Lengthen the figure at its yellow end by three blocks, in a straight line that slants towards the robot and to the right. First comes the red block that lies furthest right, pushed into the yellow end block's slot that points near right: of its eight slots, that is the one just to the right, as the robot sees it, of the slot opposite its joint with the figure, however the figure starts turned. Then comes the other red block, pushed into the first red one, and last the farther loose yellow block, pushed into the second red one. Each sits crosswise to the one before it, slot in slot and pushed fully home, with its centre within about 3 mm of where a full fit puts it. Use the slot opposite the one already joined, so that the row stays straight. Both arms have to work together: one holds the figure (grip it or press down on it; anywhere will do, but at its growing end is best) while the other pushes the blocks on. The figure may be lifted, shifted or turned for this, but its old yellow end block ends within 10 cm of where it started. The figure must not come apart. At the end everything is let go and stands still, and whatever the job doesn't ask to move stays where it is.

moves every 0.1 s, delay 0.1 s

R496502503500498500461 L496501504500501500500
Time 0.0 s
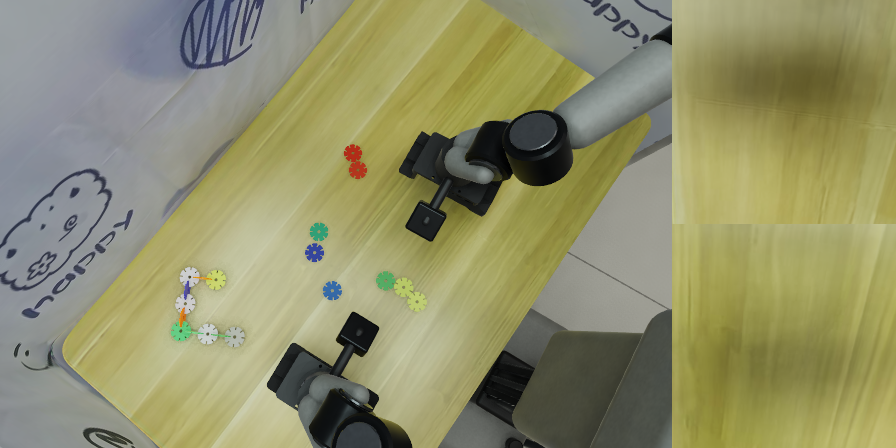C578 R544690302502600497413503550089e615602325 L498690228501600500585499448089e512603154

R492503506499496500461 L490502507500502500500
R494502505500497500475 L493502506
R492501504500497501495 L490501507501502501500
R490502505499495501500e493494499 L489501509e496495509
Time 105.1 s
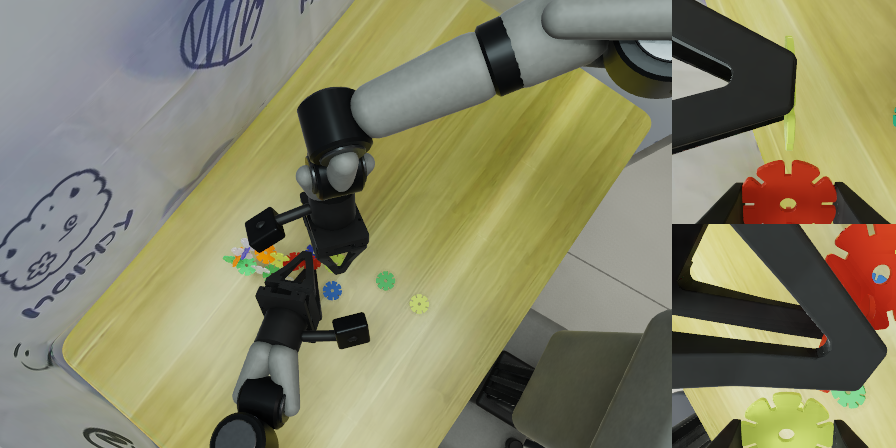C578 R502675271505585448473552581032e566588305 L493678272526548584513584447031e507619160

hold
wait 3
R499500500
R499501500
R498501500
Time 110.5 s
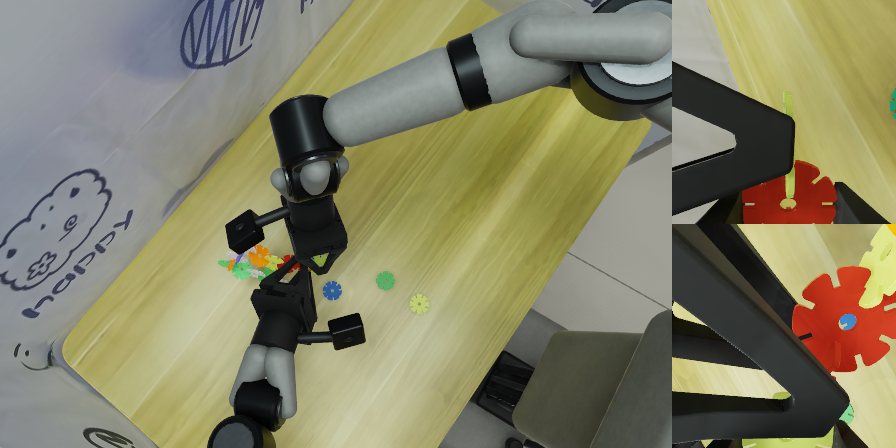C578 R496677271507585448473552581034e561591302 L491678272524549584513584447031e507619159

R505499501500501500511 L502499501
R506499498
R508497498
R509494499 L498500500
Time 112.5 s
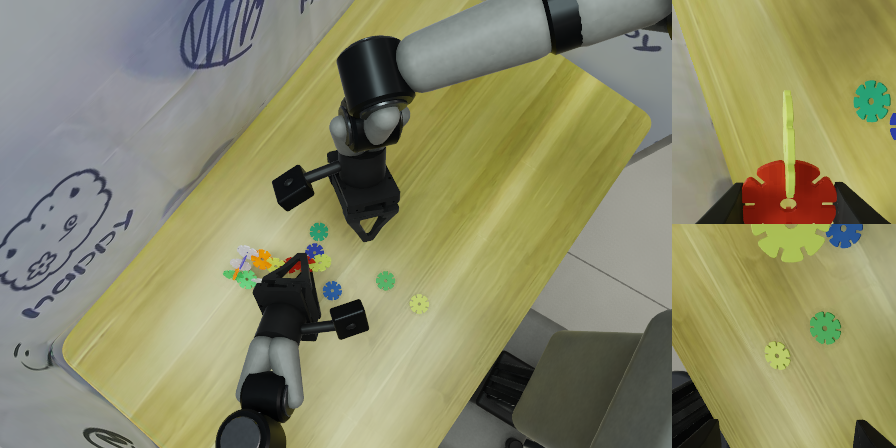C578 R512669283505586449473551582047e577582310 L491682272521559578520575437031e507618160

R516497508 L493506497493496500490
R515497508 L495505497494497500490
R514497507 L493507497491495499490
R514497507 L491511497487493498490
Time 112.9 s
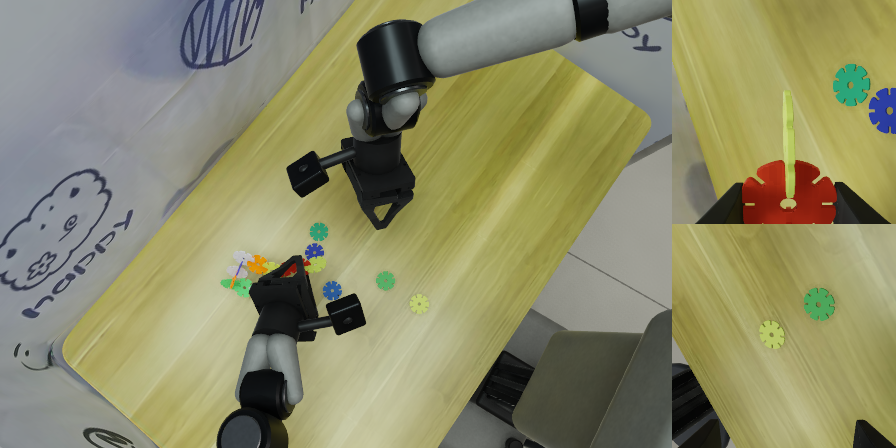C578 R516668286505586449473551582047e581580311 L489684271518564574524571433031e506617160

R512498504 L492509497489494498490
R508499501 L493507499489495498490
R506500498 L492511497486493498490
R505500497 L493509498489494499490
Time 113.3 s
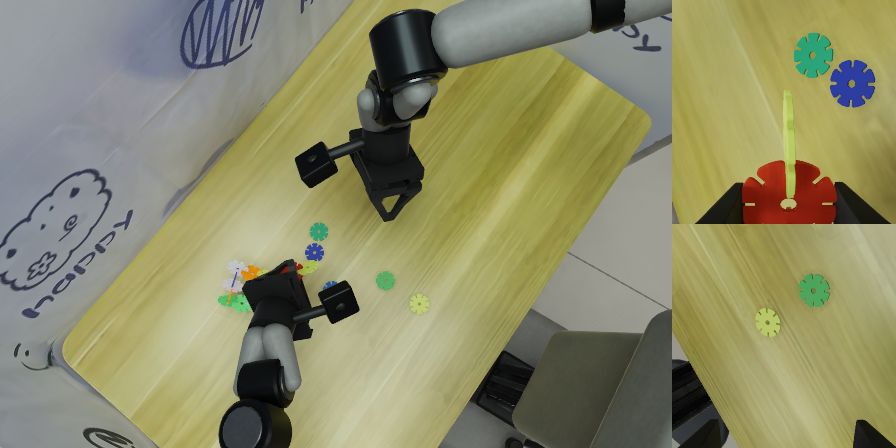C578 R518668289505586449473550582047e584579311 L486689270514575564532558425031e506616162

R505500498 L493508498490494499490
R505500498 L492511497487493498490
R505500498 L493509498489495498490
R504500498 L493508498489495498490
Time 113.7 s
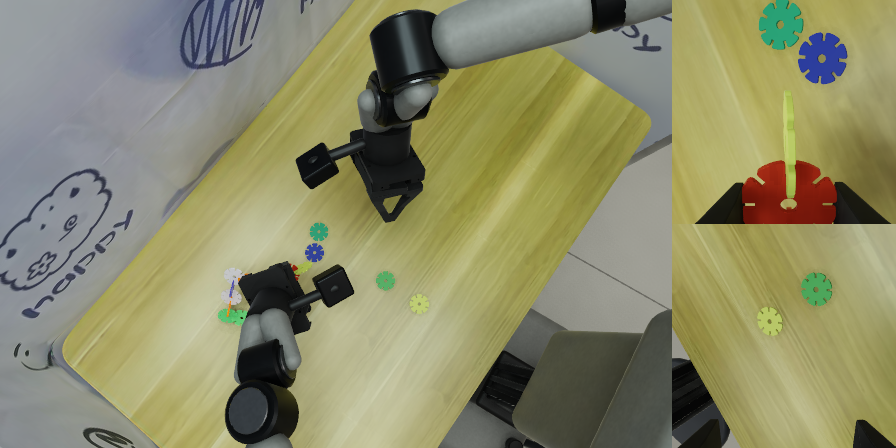C578 R519668289505586449473551582047e584579311 L484693270511585551540543419031e504616165

R502500499 L490512495486492498490
L492509497489493498490
L494508499490494498490
L491511495487493498490
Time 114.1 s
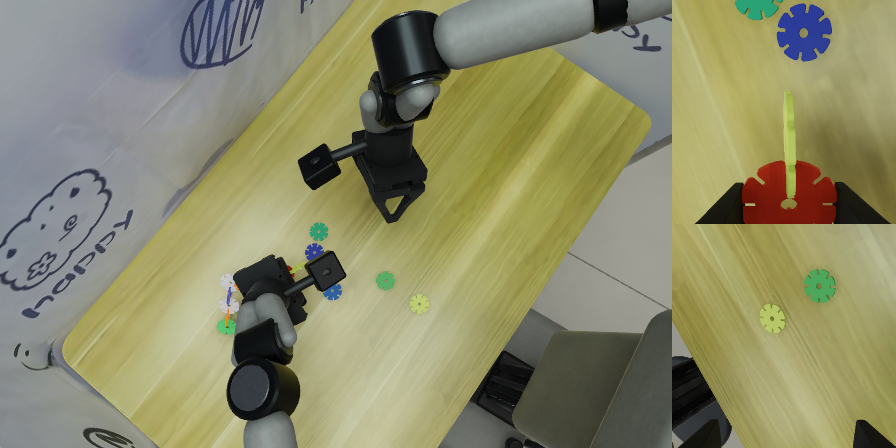C578 R519668289506585448473551582047e584579311 L482697269509592539548530417031e503617170

L492509496489494498490
L494508498489494498490
L492511496486493498490
L493509497489494498490
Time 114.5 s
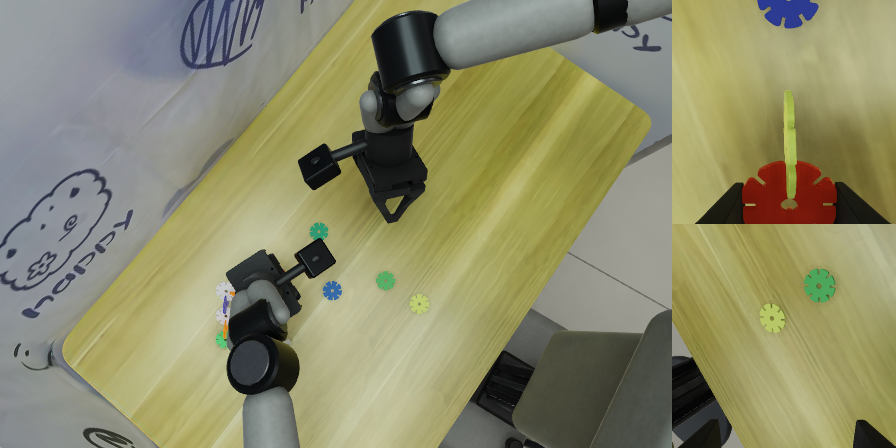C578 R519668289506585448473551582047e584579311 L479701267509597524556515418031e501618176

L494508500492496498490
L491509499491495499490
L490510498492495499490
L492507502495497500490
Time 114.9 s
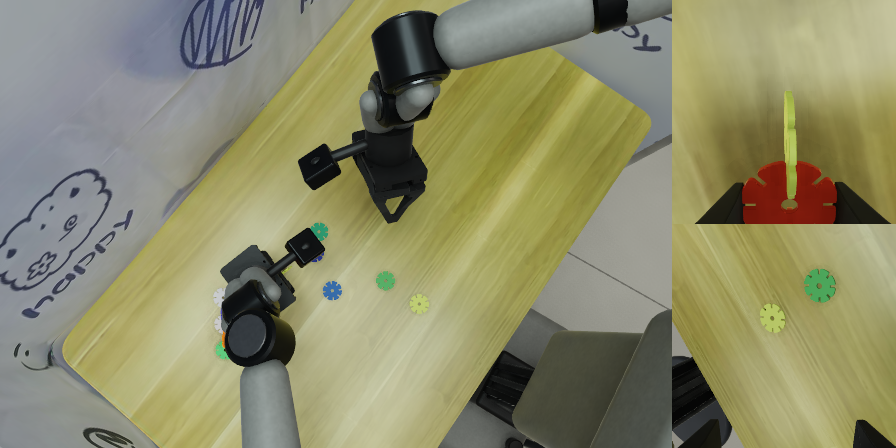C578 R519668289506585448473551582047e584579311 L477705267510599513561504421031e500620182

L491508501496498500490
L492508500497498500490
L493506501
L493506501498499500490
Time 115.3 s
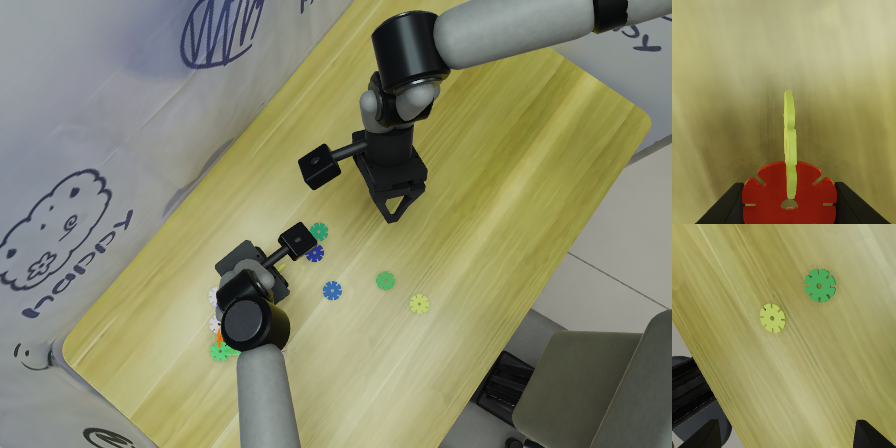C578 R519668289506585448473551582047e584579311 L474708268510599508563500422031e500622186

L494507500
L496505501
L496504501
L496504500
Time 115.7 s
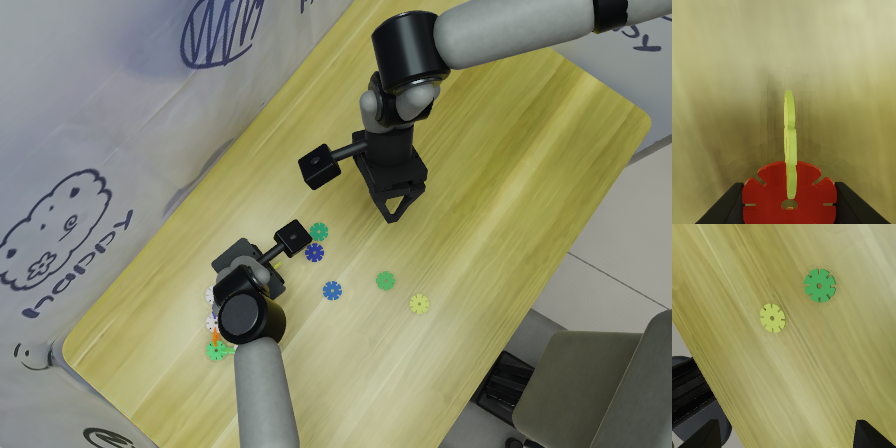C578 R519668289506585448473551582047e584579311 L472710269509599507563500423031e500624189

L495505499
L496505499
L496504500
L496503500
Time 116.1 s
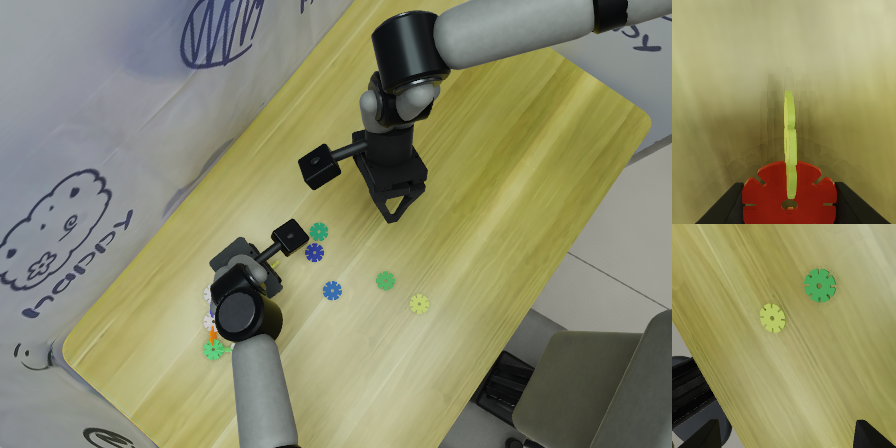C578 R519668289506585448473551582047e584579311 L471712270509599507563499423031e500625190

L496503500
L496504499
L497505499
L497505499
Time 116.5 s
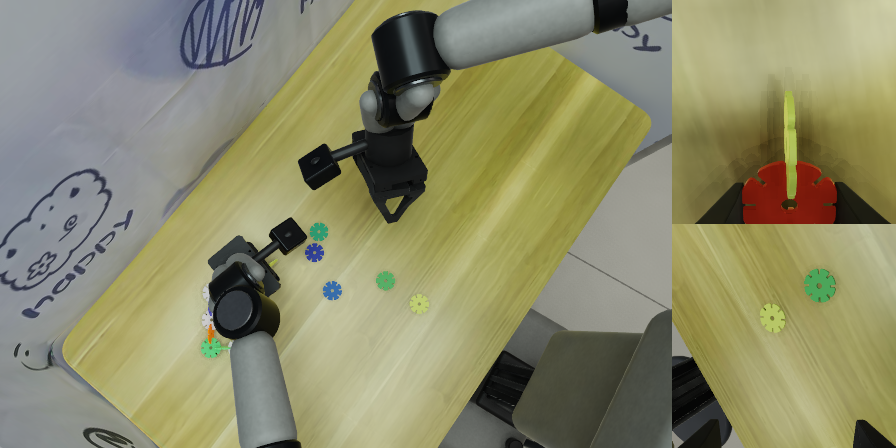C578 R519668289506585448473551582047e584579311 L470713270509599507563500423031e500626191

L497504499
L497503499
L498503498
L498502498
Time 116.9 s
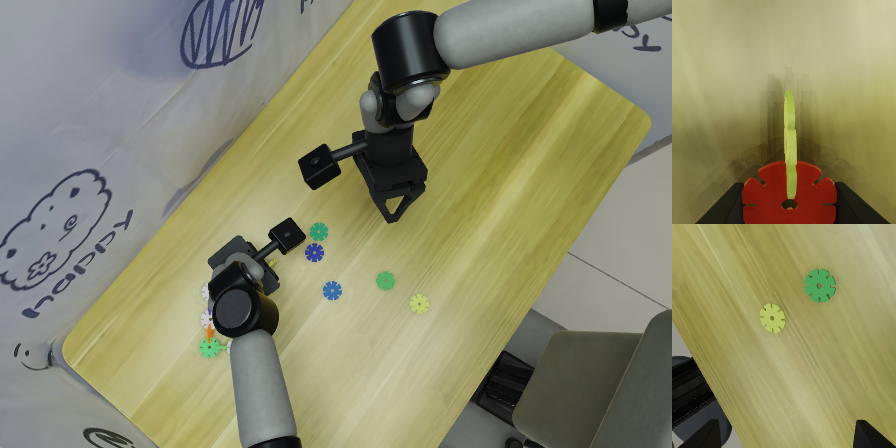C578 R519668289506585448473551582047e584579311 L469715270510599507563499423031e500627192

L498501498
L498500498
L498500498
L498500498
L498500499
L498500499
hold
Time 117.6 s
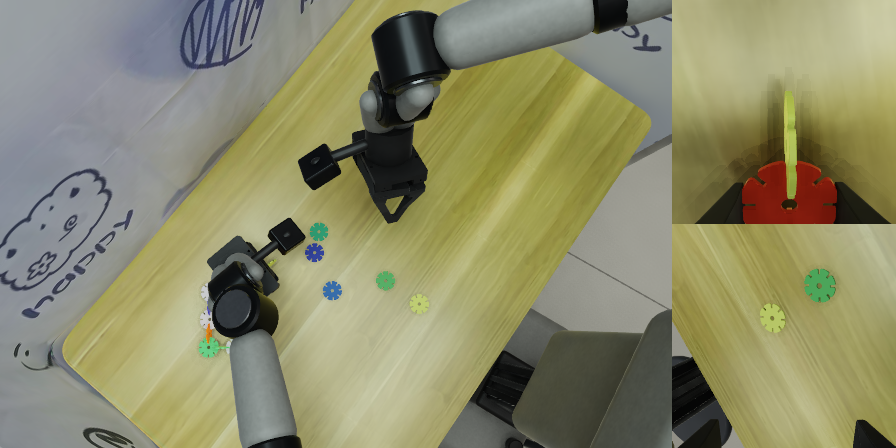C578 R519668289506585448473551582047e584579311 L469715270510599507563499423031e500627192

hold
hold
L501500500500500499524
L501500500500500499524
L500500500500500500522
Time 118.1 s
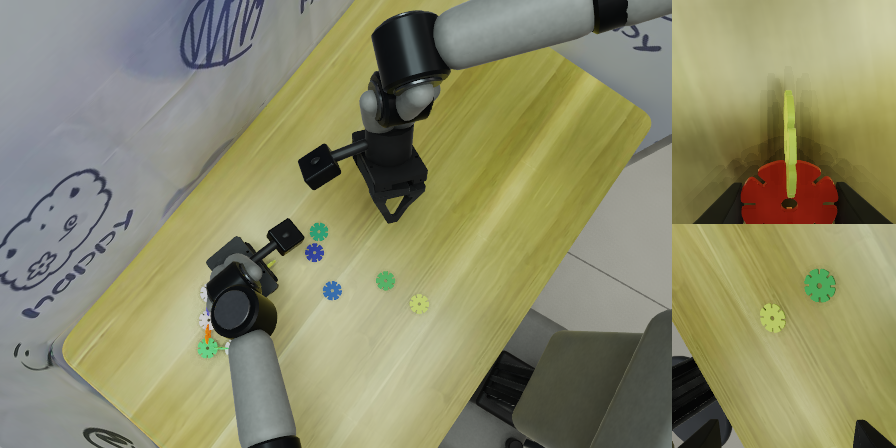C578 R519668289506585448473551582047e584579311 L469715270510599507564499423032e500627192

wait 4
L500498500
L500496500
L499490500
L500485500
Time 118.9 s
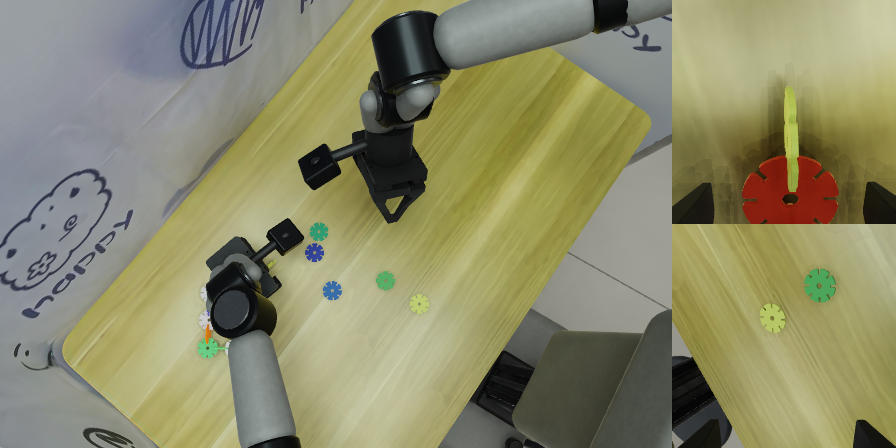C578 R519668289506585448473551582047e584579311 L469715270510599507563499423054e500626192

L499475499
L497469497
L497470497
L497473497
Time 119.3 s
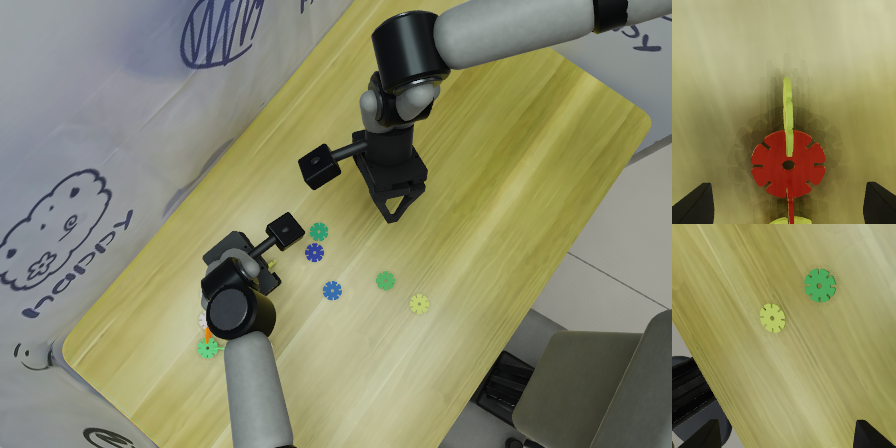C578 R519668289506585448473551582047e584579311 L470705271510599507563499422054e499622190

L499481498
L498486498
L499493498
L499497498
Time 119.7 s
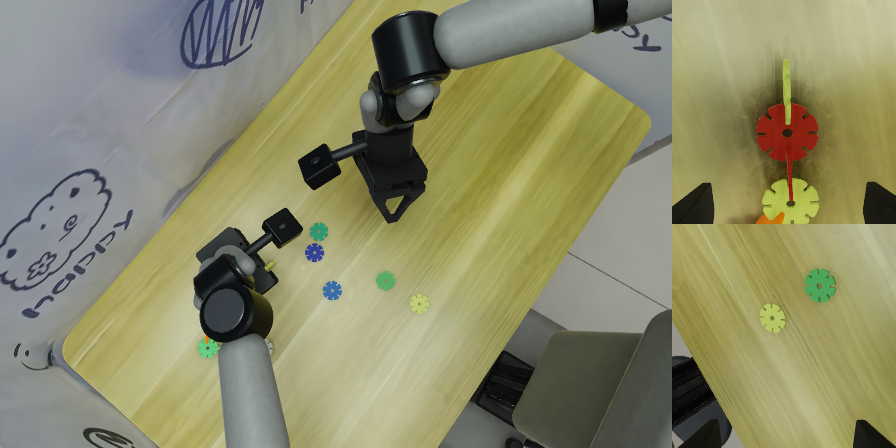C578 R519668289506585448473551582047e584579311 L469699271510599507563499422054e499618189

L500499498
L500499498
L500499498
L500499498
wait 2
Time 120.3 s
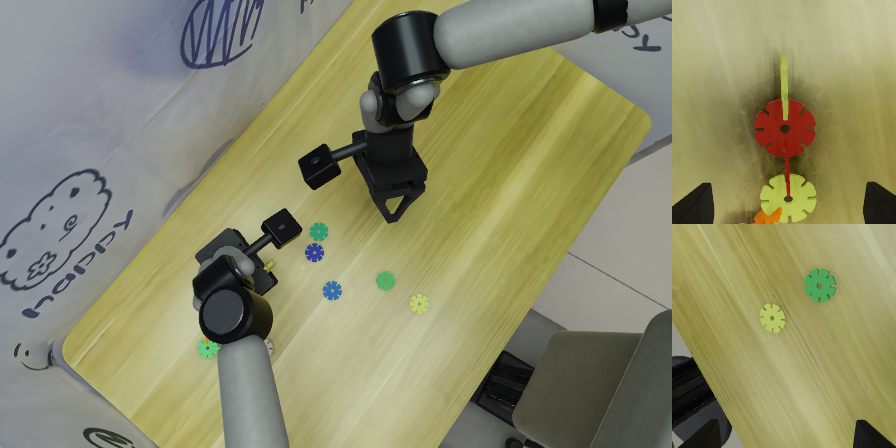C578 R519668289506585448473551582047e584579311 L469699270510599507563499423054e499618188

hold
hold
hold
hold
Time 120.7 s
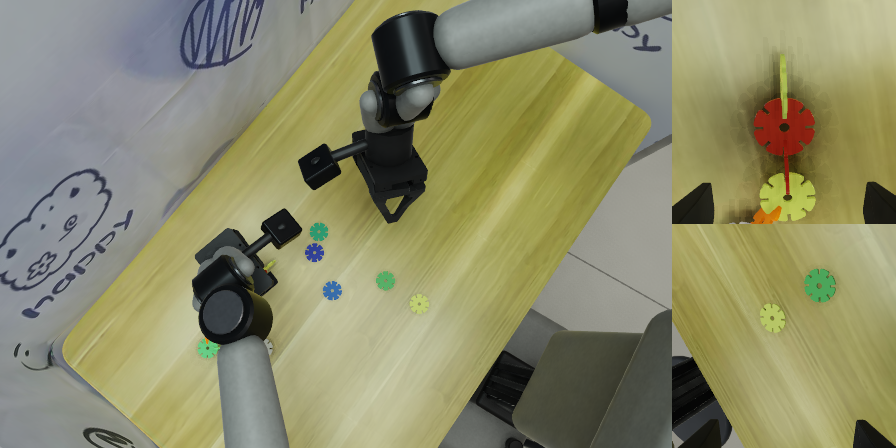C578 R519668289506585448473551582047e584579311 L469698270510599507563499423054e499618188

hold
hold
hold
hold
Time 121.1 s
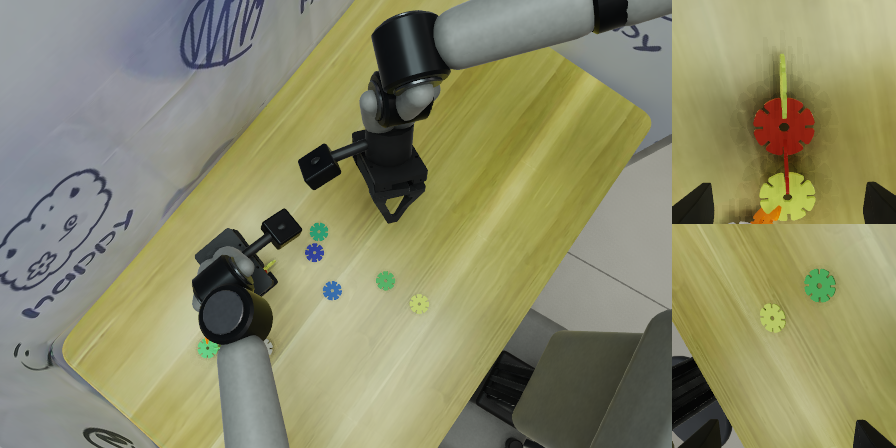C578 R519668289506585448473551582047e584579311 L469698270510599507563499423054e499618188

hold
hold
hold
hold
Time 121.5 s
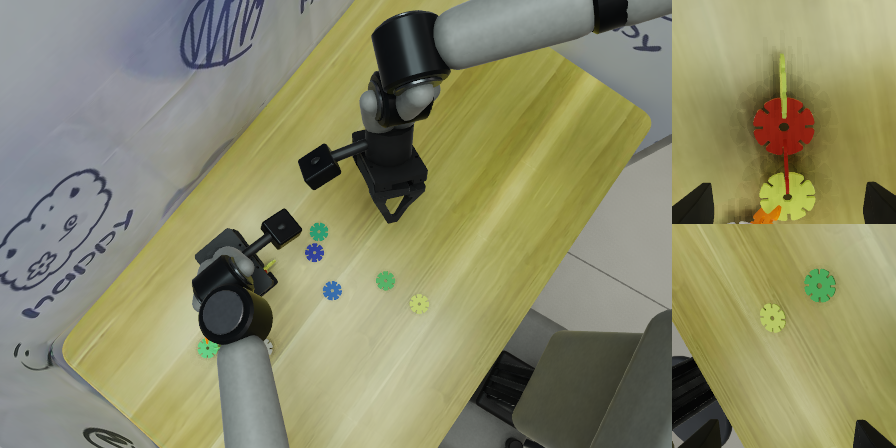C578 R519668289506585448473551582047e584579311 L469698270510599507563499423054e499618188

done
